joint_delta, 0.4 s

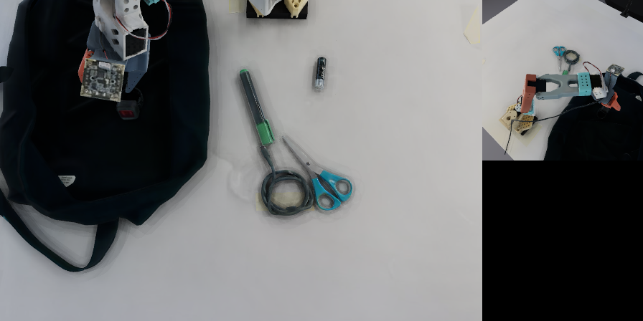R joints 47 17 -20 69 -39, 194 -213 100, 26 -28 -92, 0 96 -29, 45. Camera 388 -14 530, -22 -6 -97, -6 100 -5

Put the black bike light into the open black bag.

R500500505500500501
